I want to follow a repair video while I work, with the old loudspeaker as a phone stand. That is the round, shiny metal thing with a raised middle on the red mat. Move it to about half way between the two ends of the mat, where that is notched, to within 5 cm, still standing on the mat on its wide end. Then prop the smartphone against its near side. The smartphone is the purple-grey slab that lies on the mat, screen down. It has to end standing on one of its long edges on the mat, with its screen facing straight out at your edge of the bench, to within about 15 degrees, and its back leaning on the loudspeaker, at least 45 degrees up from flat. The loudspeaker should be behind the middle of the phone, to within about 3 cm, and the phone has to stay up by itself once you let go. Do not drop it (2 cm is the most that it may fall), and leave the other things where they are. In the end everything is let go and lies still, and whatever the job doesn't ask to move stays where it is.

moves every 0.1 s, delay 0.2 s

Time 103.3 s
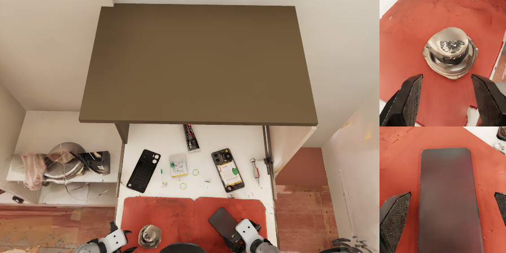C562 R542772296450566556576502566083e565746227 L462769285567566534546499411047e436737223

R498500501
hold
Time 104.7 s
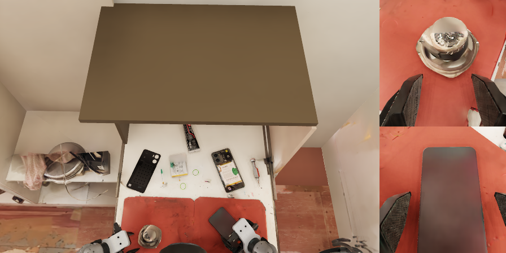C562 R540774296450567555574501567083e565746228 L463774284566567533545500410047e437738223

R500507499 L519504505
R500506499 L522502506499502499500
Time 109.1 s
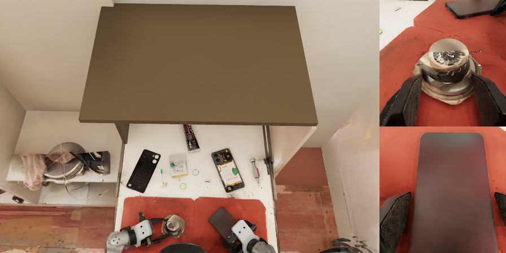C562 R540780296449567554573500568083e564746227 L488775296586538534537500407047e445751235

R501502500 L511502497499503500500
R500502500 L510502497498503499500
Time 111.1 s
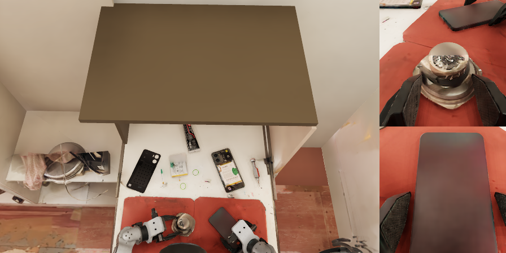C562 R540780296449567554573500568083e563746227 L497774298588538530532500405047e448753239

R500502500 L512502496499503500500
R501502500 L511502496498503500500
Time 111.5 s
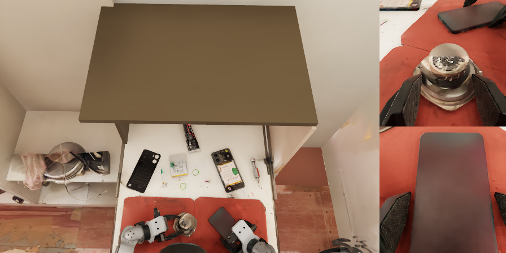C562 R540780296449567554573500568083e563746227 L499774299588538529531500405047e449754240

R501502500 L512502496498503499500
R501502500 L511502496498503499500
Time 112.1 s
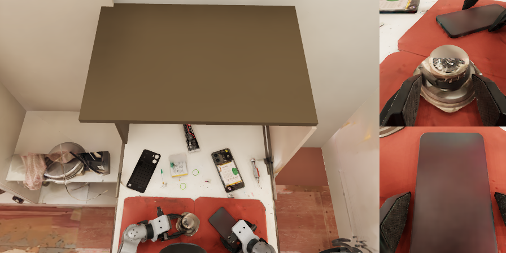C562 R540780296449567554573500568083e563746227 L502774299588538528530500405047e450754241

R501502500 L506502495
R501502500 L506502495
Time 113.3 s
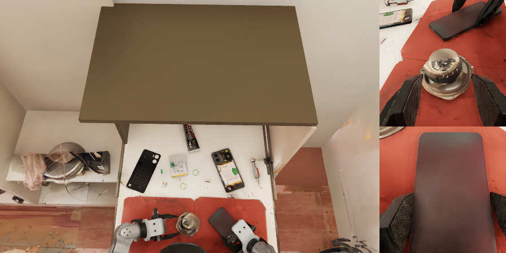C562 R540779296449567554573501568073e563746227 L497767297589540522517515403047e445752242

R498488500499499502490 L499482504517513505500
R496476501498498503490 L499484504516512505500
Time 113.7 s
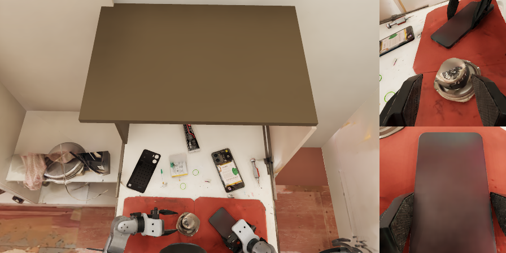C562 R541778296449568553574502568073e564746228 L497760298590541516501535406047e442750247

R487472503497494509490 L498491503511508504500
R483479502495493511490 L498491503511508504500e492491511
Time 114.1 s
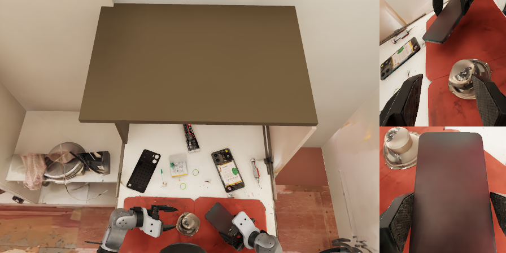C562 R536767298439565547568512572073e568747237 L496756300589543512488550414047e440748252

R472486507491487517490 L501483504516512503495
R471489506490487518490 L499484504516512505500
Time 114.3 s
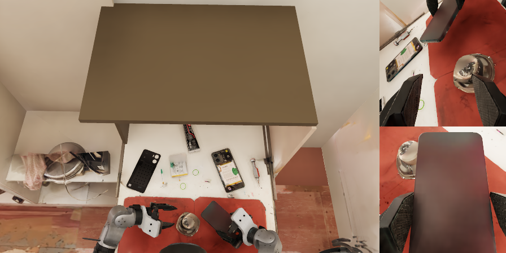C562 R533764300432560541562519576073e568747242 L495754301588545512481557420046e439746254

R471490506491486518490 L498485504516512505500
R472490506491487517490 L498486504515512505500e492483517
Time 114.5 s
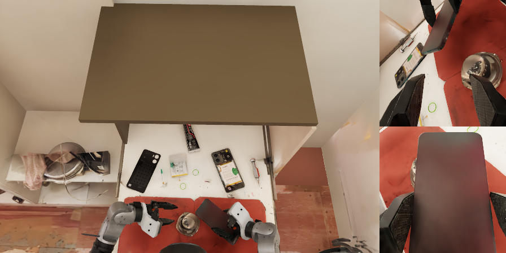C562 R528762301423555533555529579073e568747248 L495751302588546510475564427043e438745257

R475490506493488515490 L498488503512510504500e491482514
R479490505495490513490 L499490502510508503500
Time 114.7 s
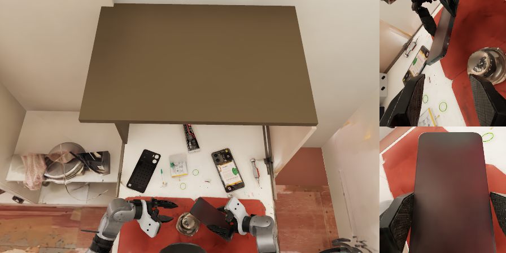C562 R523761302416549524546539580073e567748253 L495749303587549509468569436043e437743260

R487493503498494509490 L502492501506505500500
R489493502499495507490 L500493502505504500500
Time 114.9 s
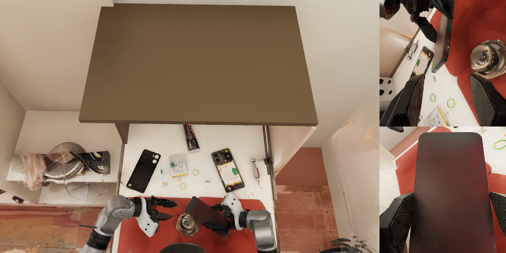C562 R519760303411544516538546580073e566748256 L494747303586551507461573443043e436740263

R489491503500495507490 L499494502505504501500e495489507
R488490503500494507490 L499493503505504501500e494487507
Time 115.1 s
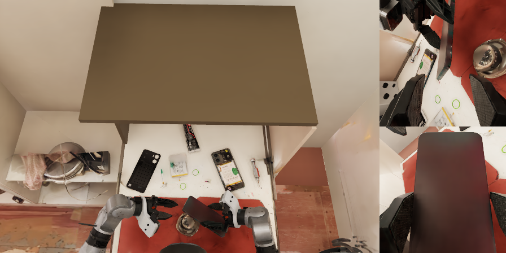C562 R518760304409540513534550580073e565748258 L494746303586551507460575447043e436739264

R490491503500495507490e501496509 L500494502505504501500
R491492503500495506490e502495508 L501494502504503500500
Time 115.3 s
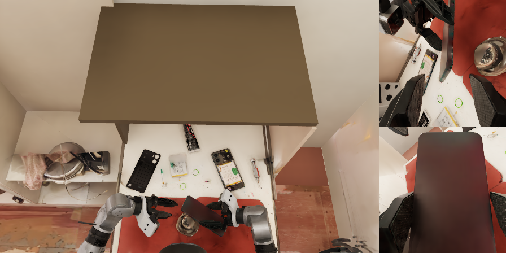C562 R516759304408538511531552580073e564748259 L494745303585552506457575450043e435738264

R491491503500495506490 L500494502504503500500
R490490503501496506490 L499494503504503501500
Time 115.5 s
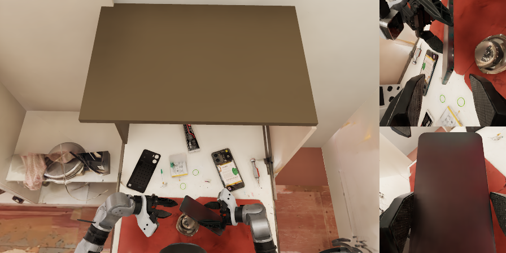C562 R515759304407536508527554580073e564747261 L494745304585552506456576453043e434736265

R492491503501496506490 L499494503504502501500
R494491502501497505490 L500495502e497492503
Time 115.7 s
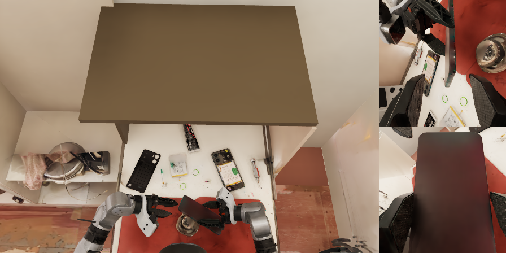C562 R514759305406534506525555579073e564747262 L494744304585553505455577455043e434736266

R496492502502498504490 L500497501e497493502
R496491501503498503490 L500497501
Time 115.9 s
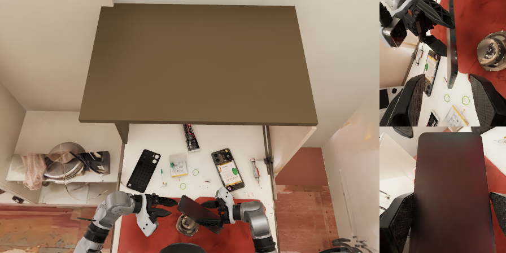C562 R513759305405532504523557579073e564747262 L494744304584553505454578457043e434735266

R497492502503498503490 L502496501
R497492502503498503490 L501496501
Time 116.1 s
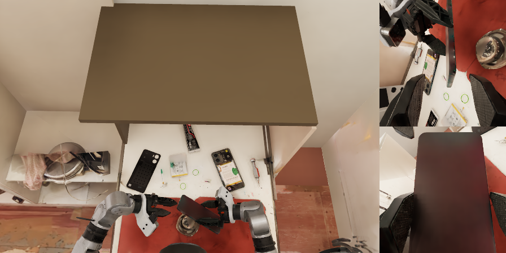C562 R513758305405532504523557579073e564747263 L493744304584554506453577457043e433734266

R498494501502499502490 L500497502
R499496501 L500498501
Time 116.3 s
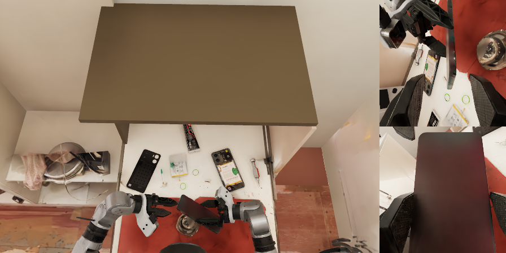C562 R512758305405531504521556580073e564747263 L494743304584554506453578458043e433734266

R499497500
R500498501
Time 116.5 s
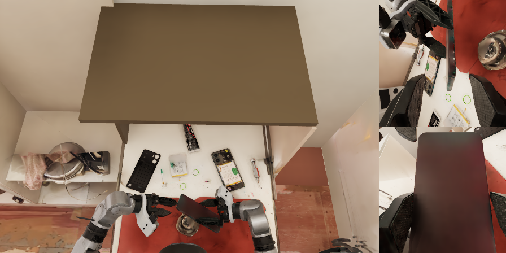C562 R512757305405530503520556580073e564747263 L494743304584553506454578458043e433734267

hold
hold
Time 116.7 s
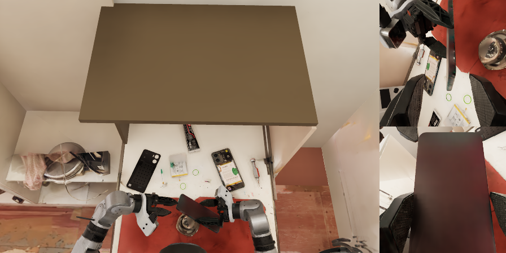C562 R512757305404529503520556581073e564747263 L494743304585553506454578458043e433734267

hold
L509507500500501500490
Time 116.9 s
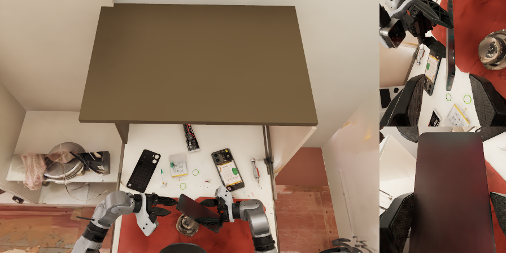C562 R512756305404529503520556581073e563747263 L494743304585553506454578458043e434734267

L519514500499501500490
L524519501500500501488
L524520501500500502493
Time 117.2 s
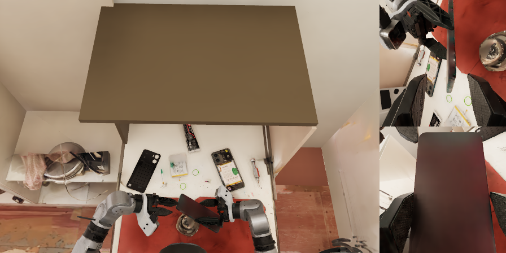C562 R512756305404529503520556581073e563747263 L496743304585552505454578458036e434735267

L520517502500500501492
L517514502500500501495
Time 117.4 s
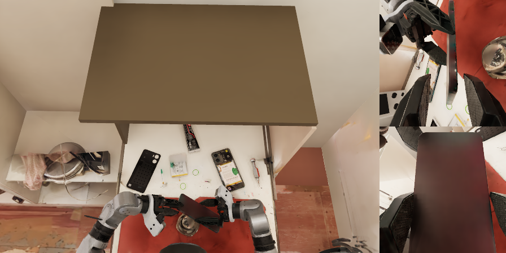C562 R512756305404529503520556581073e563747263 L500746304585552505454578458029e437737268

L512512502500499501495
L510509501
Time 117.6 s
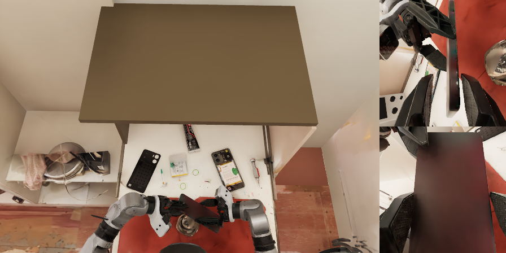C562 R512756305404529503520556581073e563747263 L504749304585552504454578458025e439739269

Re505497500 L506506501501500501477
Re505497500 L503503500501500501478
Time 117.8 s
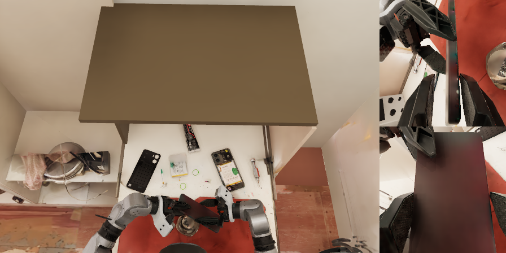C562 R512756305404529503520556581073e564747263 L506751305585552505454578457022e440740270

L502501500501500500490
R498501498 L501500500501500500492
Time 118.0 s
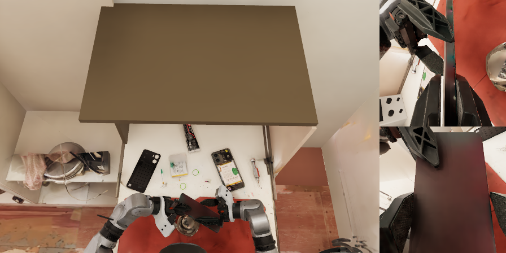C562 R512756306405530504521555581073e564746263 L506752305585553505454578457009e440740270

R498501498 L501500501501500500492
R499501499 L501500501501500500492
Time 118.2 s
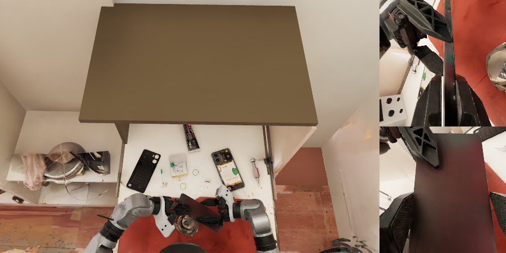C562 R512756306405530504521555581073e565746263 L506752305585553505454578457009e440740270

R499501499500499500514
R499500499500499501511
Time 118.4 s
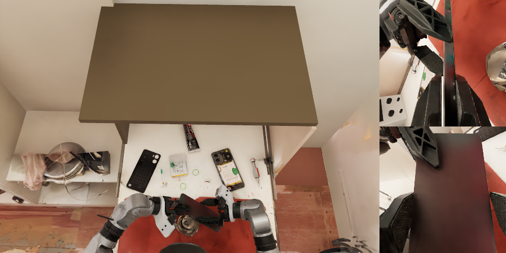C562 R512756306405530504521555581073e565746263 L506752305585553505454578458009e440740270

R499500499500500501509
hold
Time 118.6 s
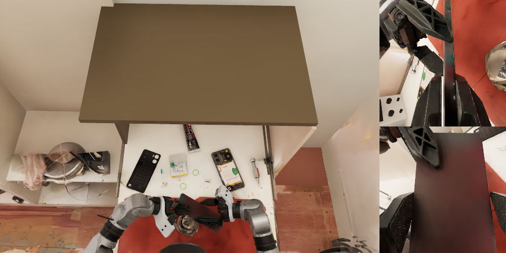C562 R512756305404529503520555581077e565746263 L506752305584554505453578458009e440740270

R502501501
R502501501
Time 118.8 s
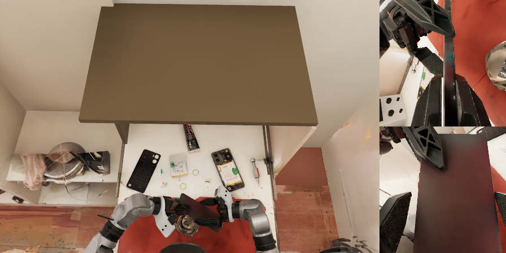C562 R512756305404528503519556581082e564746263 L506752305584554505453578458009e441741270

R502501501
R514495502 L499500497492498501492
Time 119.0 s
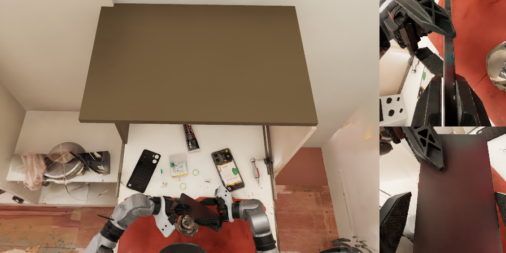C562 R512756305404528503519556581082e565746263 L506752305584553505453578458009e441741270

R527489502 L497501495485495501492
R537486501500503497500 L495501492479494501492
R539486500501506495500 L494501491479493501492
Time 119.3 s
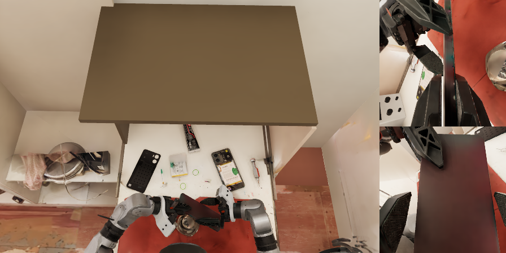C562 R514755306404529504520555581082e566745263 L506752305584554505454576454009e441741270

R529490499501506496500 L496501492484495501492
R525493498503509494500 L496501492483495501492
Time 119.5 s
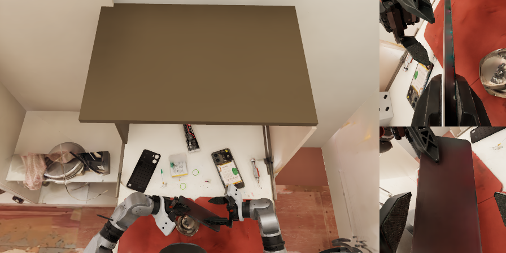C562 R521753306405532506523554581082e570742262 L505752304584555502456570444009e440740269

R526497497504513491500e515491478 L495502492481494501492
R531498496506516486500e516490472 L493503491477493502492
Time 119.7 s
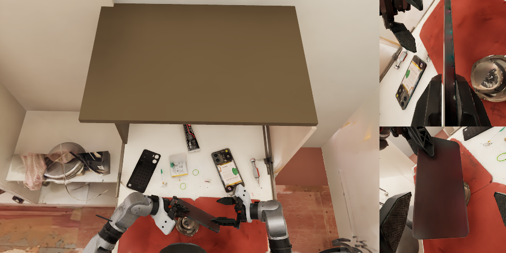C562 R526752306407534510528553580082e573740260 L505752303583555499457564436009e439740269

R531497496506516486500 L493502490477493502492
R519496499505511492500 L493501491477493502492
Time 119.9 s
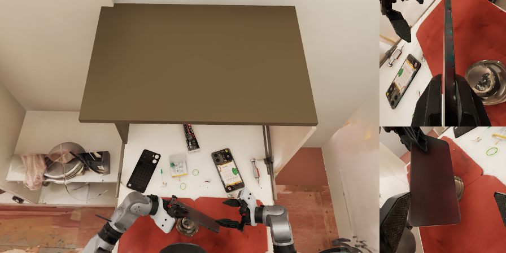C562 R531752305410540518538549578082e575739256 L504752302583555496460556427009e439740268

R511497501503506496500 L493501491477493501492
R504498502 L493502491477492501492
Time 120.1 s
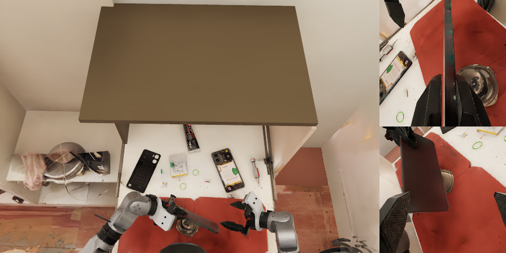C562 R536752303415546527548543577082e577738252 L503753300583556493462545419009e438739268

R502500500 L493502491477492502492e492491498
R502501500 L493502491477493502492e492490499
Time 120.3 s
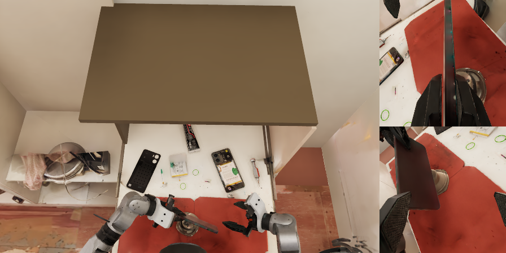C562 R537751304417547530550541576082e577738250 L502753299583555489466534412009e438739268

R502501500 L494503490476493502492
R502501500 L496503490476493500492
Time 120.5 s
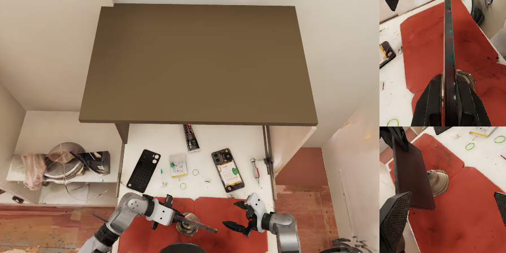C562 R537751304417547530550540576082e577738250 L501753298583554487471522407009e437738268

R502501500 L494504492476493502492
L494505493476493502492
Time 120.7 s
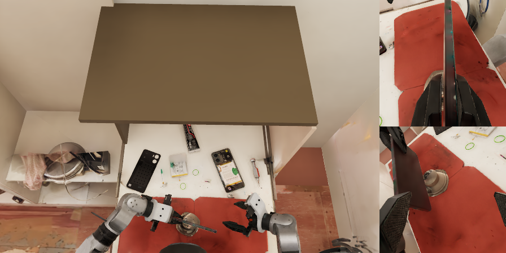C562 R537751304417547530551541576082e577738250 L500754297583553483475509404009e436736268

L494507494476493502492
L495507494476493501492
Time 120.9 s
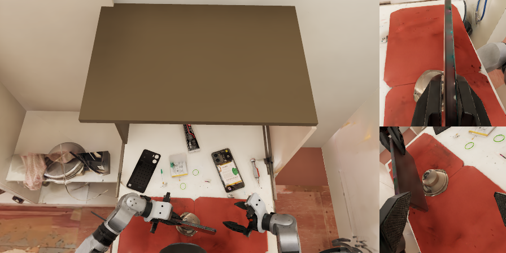C562 R537751304417547530551541576082e577738250 L500754296584551480479496402009e436736268

L495508494476493501492
L496509496476493501492
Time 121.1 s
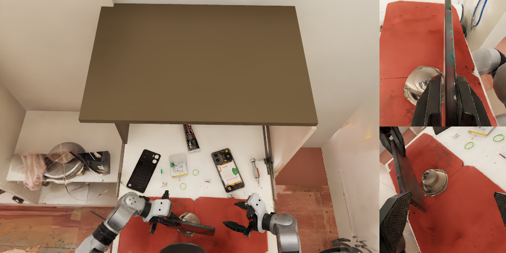C562 R537751304417547530551541576082e577738250 L499756296584549478485483403009e436736268

L497510497478494501492e501497504
L498507497484497500492e500496504
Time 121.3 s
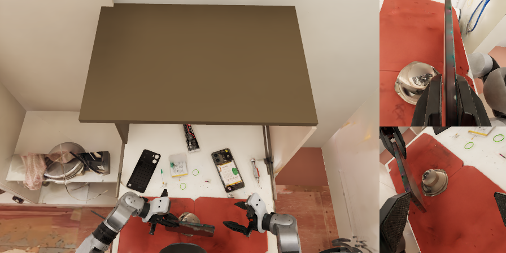C562 R537751304417547530551541576082e577738250 L498757295585547476490470405009e436736268

L498506497488498500492
L499505498490498500492
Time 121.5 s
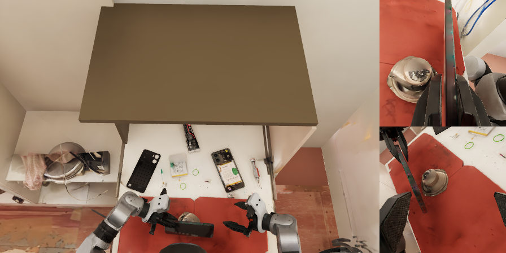C562 R537751304417547530551541576082e577738250 L498759296586545474494459409009e436736269

L499505500491498500492
L500505499491499500492
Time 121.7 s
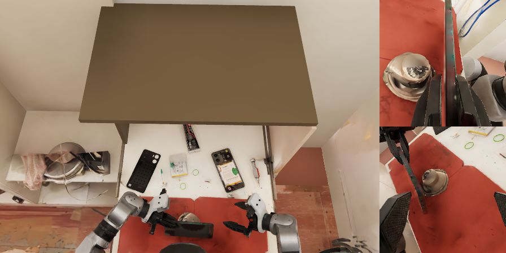C562 R537751304417547530551541576082e577738250 L498760295586543473495455411009e436736269

L499505499491499500492
L499504498491499499492
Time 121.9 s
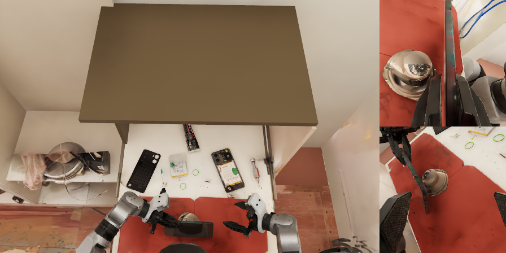C562 R537751304417547530551541576082e577738250 L498761296586543473497450414009e437736270

L499502498494499499492
L500499498496501499492
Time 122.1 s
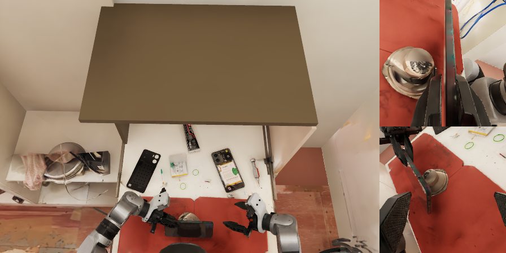C562 R537751304417547530551541576082e577738250 L498763296586542472499446416009e437737270

L500498497
L500498497
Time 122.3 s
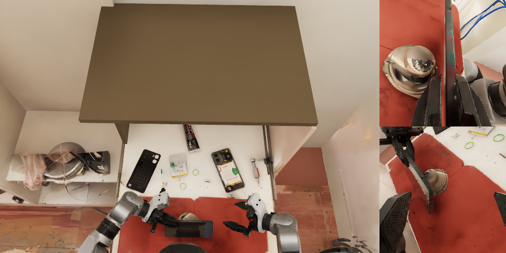C562 R537751304417547530551541576082e577738250 L498763296587541472500444417009e438737270

L500498496
L500498497
